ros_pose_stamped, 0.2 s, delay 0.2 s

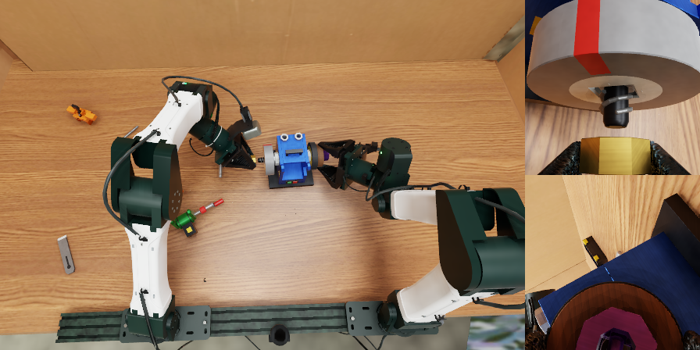R 383 -128 90, 57 74 -37, -51 -4 -86, 60. L 374 57 86, -32 -72 -61, -86 -5 51, 29. Camera 62 39 785, 37 -2 -93, -3 -100 1
right_pose: {position: {x: 0.3835, y: -0.1275, z: 0.0898}, orientation: {x: -0.716, y: 0.415, z: -0.075, w: 0.556}}
right_gripper: {position: 0.0596}
left_pose: {position: {x: 0.3742, y: 0.0574, z: 0.0857}, orientation: {x: 0.718, y: -0.539, z: 0.100, w: 0.429}}
left_gripper: {position: 0.0291}

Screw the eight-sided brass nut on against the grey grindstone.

right_gripper: {position: 0.0577}
left_pose: {position: {x: 0.3744, y: 0.0551, z: 0.0855}, orientation: {x: 0.716, y: -0.542, z: 0.106, w: 0.428}}
left_gripper: {position: 0.0000}
